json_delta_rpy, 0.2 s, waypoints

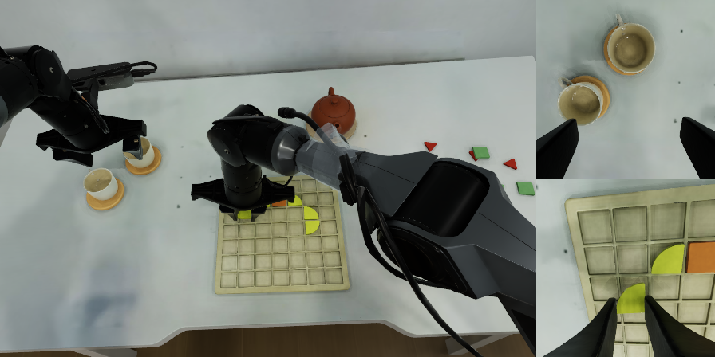R 331 73 31, 0 10 -99, -4 -99 -10, 24. L 411 288 120, 17 -2 -98, 6 -100 3, 83. Camera 20 -2 630, 54 4 -84, -3 -100 -7

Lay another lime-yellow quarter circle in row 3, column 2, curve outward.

{"right": {"position": {"x": -0.3, "y": 1.2, "z": 0.4}, "rotation": {"roll": 0.4, "pitch": -0.2, "yaw": 0.3}, "grip": 0.13}, "left": {"position": {"x": 0.0, "y": -0.1, "z": -0.1}, "grip": 0.84}}
